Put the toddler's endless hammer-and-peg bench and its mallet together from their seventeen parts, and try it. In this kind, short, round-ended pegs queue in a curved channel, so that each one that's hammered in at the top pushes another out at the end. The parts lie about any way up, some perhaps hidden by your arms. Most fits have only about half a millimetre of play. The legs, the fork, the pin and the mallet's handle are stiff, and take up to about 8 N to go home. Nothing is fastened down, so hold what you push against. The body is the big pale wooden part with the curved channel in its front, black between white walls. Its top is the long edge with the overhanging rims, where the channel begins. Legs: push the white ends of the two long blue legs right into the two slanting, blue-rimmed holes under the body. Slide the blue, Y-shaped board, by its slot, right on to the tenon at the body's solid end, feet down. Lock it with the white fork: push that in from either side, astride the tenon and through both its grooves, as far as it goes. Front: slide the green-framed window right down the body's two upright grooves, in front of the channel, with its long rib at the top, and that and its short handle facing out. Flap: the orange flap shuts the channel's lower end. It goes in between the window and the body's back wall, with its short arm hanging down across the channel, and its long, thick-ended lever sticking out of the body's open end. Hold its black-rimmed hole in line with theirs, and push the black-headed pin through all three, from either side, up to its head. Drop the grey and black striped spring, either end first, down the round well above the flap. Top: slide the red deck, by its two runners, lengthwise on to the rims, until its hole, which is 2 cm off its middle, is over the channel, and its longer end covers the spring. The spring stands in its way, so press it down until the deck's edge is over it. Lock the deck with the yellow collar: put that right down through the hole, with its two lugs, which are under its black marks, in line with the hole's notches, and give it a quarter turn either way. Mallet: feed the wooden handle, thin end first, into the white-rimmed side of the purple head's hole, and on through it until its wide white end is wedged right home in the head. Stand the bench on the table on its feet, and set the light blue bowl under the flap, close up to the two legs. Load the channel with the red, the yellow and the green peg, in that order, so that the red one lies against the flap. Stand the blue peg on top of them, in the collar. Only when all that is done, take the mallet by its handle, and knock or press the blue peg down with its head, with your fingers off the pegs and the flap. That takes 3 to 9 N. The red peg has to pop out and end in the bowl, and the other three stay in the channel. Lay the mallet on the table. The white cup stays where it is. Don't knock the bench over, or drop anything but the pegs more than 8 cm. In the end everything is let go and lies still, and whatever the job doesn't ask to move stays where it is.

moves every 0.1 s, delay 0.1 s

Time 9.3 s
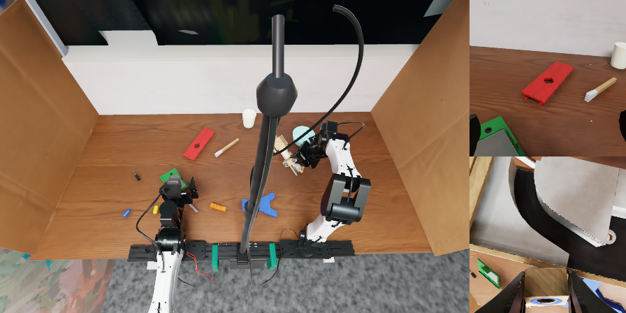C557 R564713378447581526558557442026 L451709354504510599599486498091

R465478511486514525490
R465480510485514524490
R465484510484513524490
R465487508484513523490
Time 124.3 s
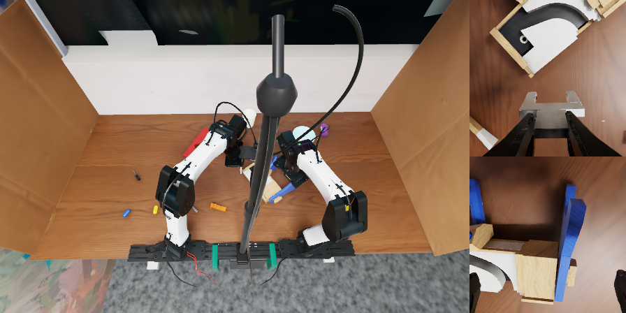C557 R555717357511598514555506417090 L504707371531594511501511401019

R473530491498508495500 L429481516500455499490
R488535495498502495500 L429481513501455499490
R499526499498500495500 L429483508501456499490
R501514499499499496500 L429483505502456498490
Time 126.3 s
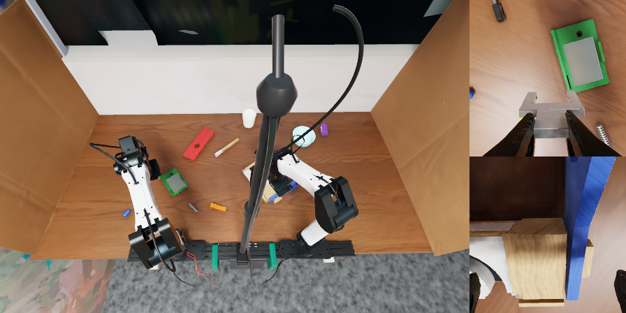C557 R549728353517598510552499415090 L420702353487592536591497541019

R499499501 L491494493502493503490
R499499501 L492494494501494503490
L492493494502494503490
R499499501 L492493495502495504490
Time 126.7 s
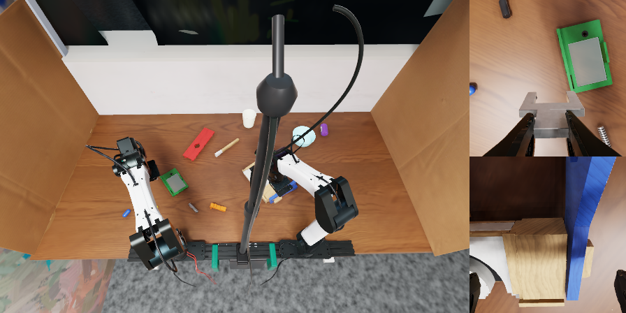C557 R549728353517598510552499415090 L419702352486592536590497543019

L493494496501496503490
R499499501 L496497497500497502490
L497499499
hold
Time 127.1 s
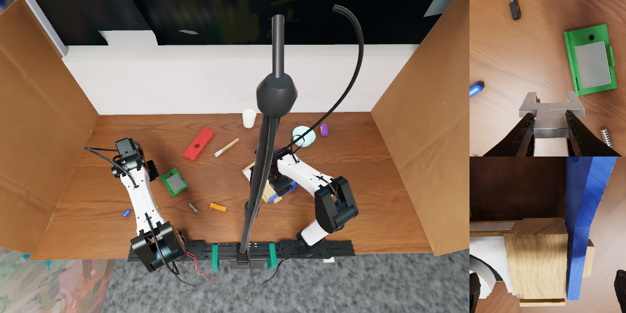C557 R549728354517598510552499415090 L418700351482592536589499546019

hold
hold
hold
R501509502
R503517503
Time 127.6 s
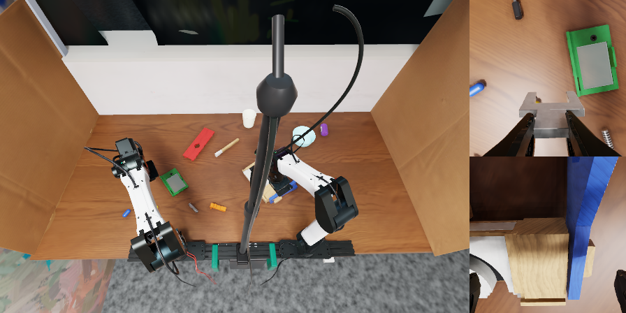C557 R548728355516598511552501415090 L418700351482592536588499547019

R506524500
R510529493496500497500
R511529491495500496500
R512527491495500496500
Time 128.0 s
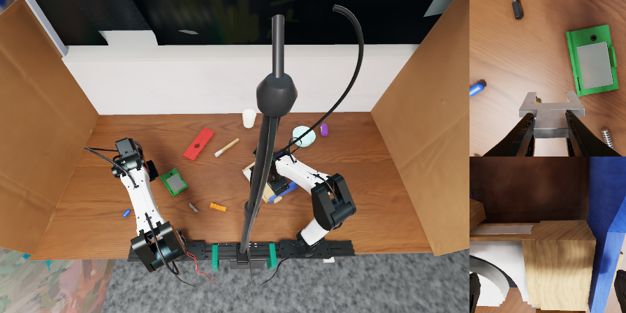C557 R546734357515598514552504415090 L418700351482592536588499547019

R512520491495500497500
R512517490495500497500
R512517490495500496500
R512517490495500497500
R512517490495500497500
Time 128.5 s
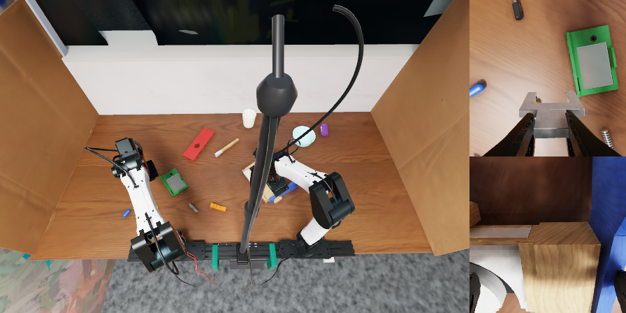C557 R546735357515598514552504415090 L418700351482592536588499547019

R512517490495500496500
R512517490495500496500
R512517490495500497500
R512517490495500496500
R512517490495500496500
R512517490495500496464
R512517490495500497464
R512517491496500497482
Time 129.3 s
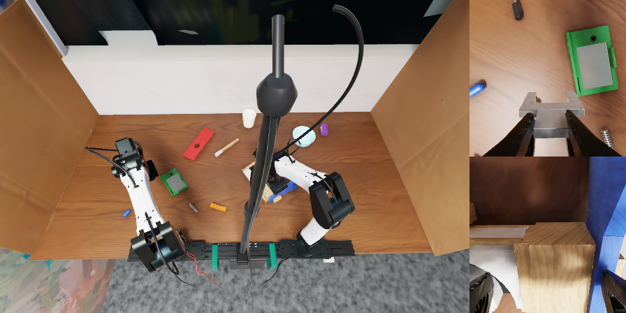C557 R547735357515598513552503415055 L418700351482592536588499547019

R513513491496500497500
R513511489495500497500
R512508490496500497500
R512508490496500497500
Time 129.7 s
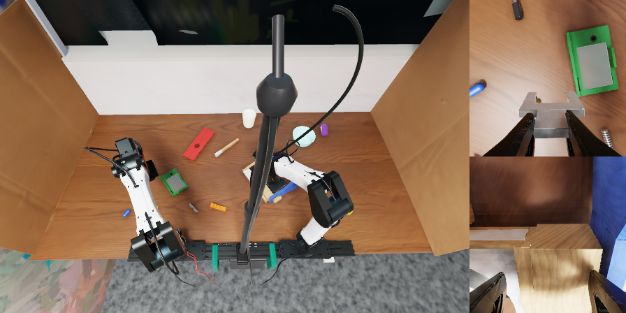C557 R547737357515598513552504415054 L418700351482592536588499547019

R511508490496500497500
R511508490496500497500
R511508490496500497500
R511508491496500497500
R510508491496500497500
R510508491496500497500
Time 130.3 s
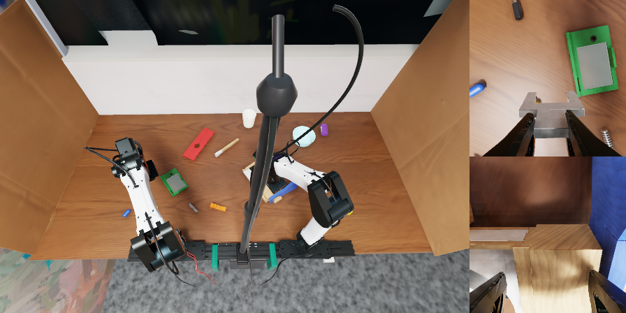C557 R547737357515598513553503415054 L418700351482592536588499547019

R510507492496500497500
R510508492496500497500
R510508492497500498500
R510507492497500498500
R510508491496500497500
R510508491496500497500
R510508492496501497500
R510507493497501497500
R509507493497501497500
R509507493497501497500
R509507493497501497500
R509507493497501497500
R506504496498500498500
R502501499499500500500
R502501498499500499512
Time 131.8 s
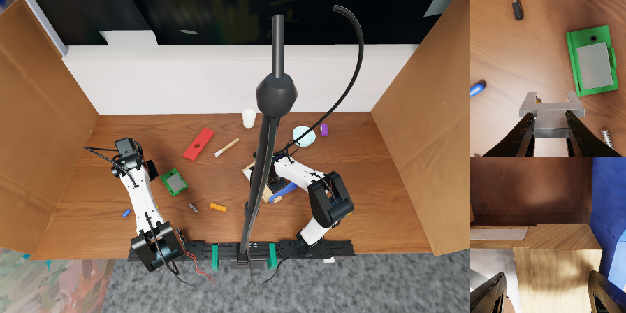C557 R547737357515598513553504415054 L418700351482592536588499547019

R502501498499500499512
R502501497499500499507
R503501497
R503501497
